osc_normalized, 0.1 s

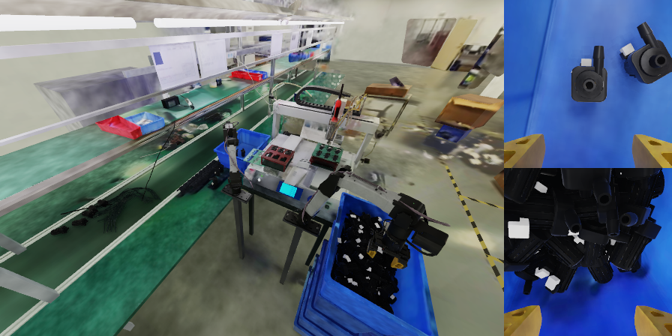R -152 -551 369, -17 -11 -98, -11 -99 13, 56. L 459 571 187, 37 8 -92, 25 -97 2, 51. Camera -639 -262 1052, 66 38 -64, 50 -87 0

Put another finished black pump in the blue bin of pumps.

[0.085, 0.021, 0.013, -0.033, -0.013, 0.036, -0.03, -0.029, -0.002, 0.041, -0.006, -0.003, 0.018, -0.12]
